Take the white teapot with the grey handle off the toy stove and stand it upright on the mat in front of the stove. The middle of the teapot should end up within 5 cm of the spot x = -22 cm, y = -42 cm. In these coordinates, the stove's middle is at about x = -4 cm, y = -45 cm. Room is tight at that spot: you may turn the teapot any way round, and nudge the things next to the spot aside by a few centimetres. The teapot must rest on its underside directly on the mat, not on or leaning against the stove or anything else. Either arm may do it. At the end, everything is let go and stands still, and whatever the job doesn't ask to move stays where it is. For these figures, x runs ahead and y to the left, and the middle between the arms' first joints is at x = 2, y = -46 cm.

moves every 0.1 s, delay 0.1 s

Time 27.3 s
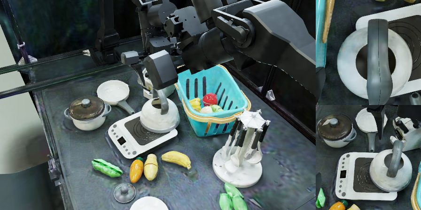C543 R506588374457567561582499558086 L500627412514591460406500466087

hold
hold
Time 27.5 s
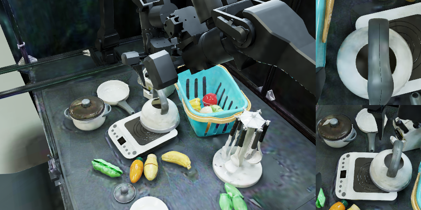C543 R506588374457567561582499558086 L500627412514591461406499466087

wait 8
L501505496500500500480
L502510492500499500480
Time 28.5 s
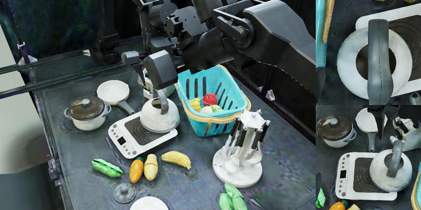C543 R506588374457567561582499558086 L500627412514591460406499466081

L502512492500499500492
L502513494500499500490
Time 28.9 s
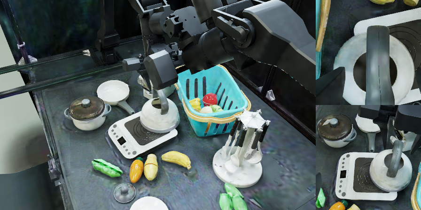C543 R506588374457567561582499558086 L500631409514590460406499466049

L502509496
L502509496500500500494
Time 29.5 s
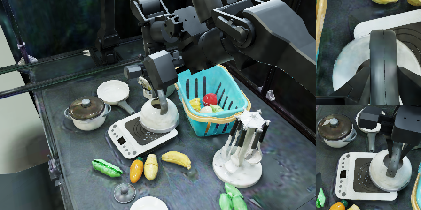C543 R506588374457567561582499558086 L501635407514591460406500466018

L500501500501500500483
L499501500500500500483
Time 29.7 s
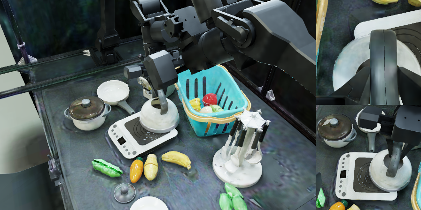C543 R506588374457567561582499558086 L501635407515591460406500465018

L501494498
L501488494
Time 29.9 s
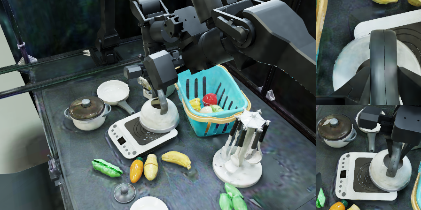C543 R506588374457567561582499558086 L501635407515591460406500465018

L501481490
L500478487
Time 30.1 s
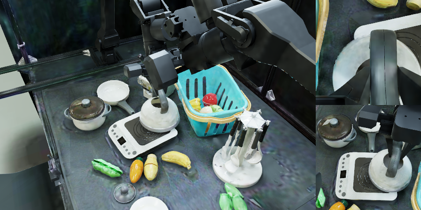C543 R506588374457567561582499558086 L501632405514591460406500465018

L498479488
L494482489
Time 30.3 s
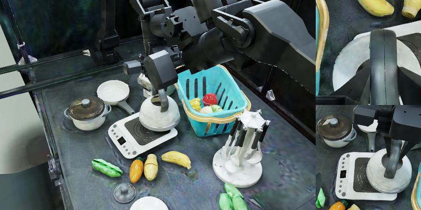C543 R506588374458567561582499558086 L501628403514591460406500466018

L495489493
L498496498
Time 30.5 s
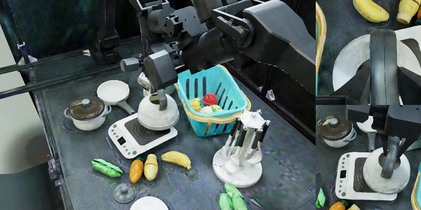C543 R506588374458567561582499558086 L500625401514591460406500466018

hold
hold
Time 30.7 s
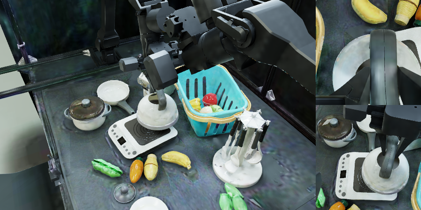C543 R506588374458567561582499558086 L500625400514591460406500465018

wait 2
L493500495501504500490
L474499483501516500490
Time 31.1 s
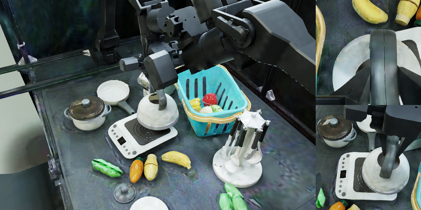C543 R506588374458567561582499558086 L500625400514591460406500466018

L447499468502530500490
L422500460502541501490
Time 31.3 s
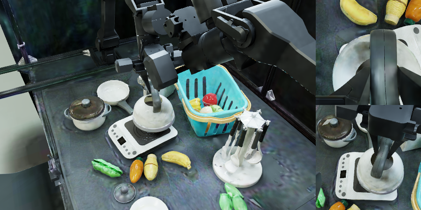C543 R506588374458567561582499558086 L493624396509591460402500478018

L406500461501547501490
L399500469499549501490
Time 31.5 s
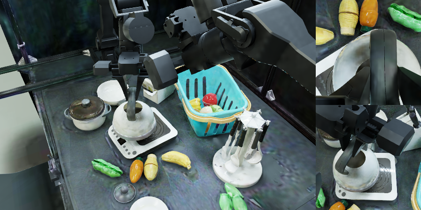C543 R506588374458567561582499558086 L477625388496592460400499508018

L404500479499545501490
L421500489499536501490
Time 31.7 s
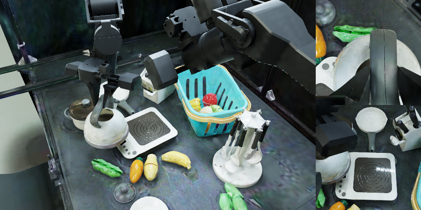C543 R506588374458567561582499558086 L457625382482591463409499541018

L450500496499523501490
L480500499499509500490
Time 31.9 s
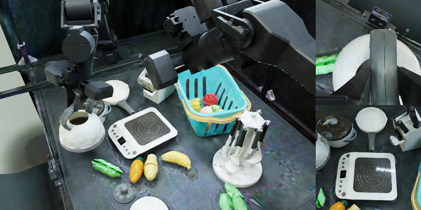C543 R506588374458567561582499558086 L442625380473591468421498561018

L498500500
hold
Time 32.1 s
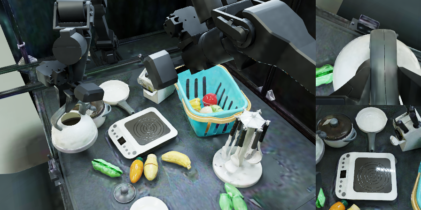C543 R506588374458567561582499558086 L439625380472591469423498564018

hold
hold
